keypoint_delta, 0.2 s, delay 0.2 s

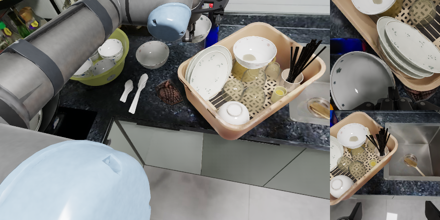R 364 333 245, 9 87 49, 98 0 -18, 88. L 25 484 565, 6 95 31, -16 32 -93, 3. Camera 761, -10 85 52, 99 12 0

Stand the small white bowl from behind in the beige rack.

L609503377510499502512502493
